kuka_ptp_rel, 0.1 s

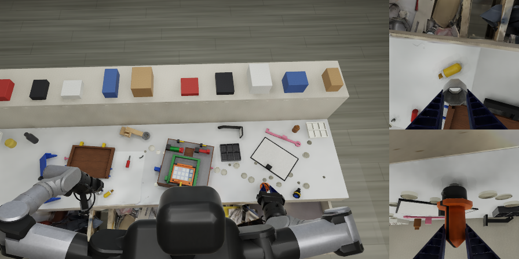R joints -27 -86 96 -122 47 61 -131, 277 -391 63, 72 -10 -69, 14 99 1, 26. L joints -51 94 -79 -99 -74 -48 72, 280 401 86, -7 -16 -98, -12 98 -15, 31. Camera -1 -26 1341, 42 -2 -91, -4 -100 1

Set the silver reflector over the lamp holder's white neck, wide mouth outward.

R: GRIP(0.0)
L: PTP_REL {A1 -1.02, A2 -1.17, A3 0.94, A4 0.86, A5 2.17, A6 -1.98, A7 0.12}
L: GRIP(0.0)
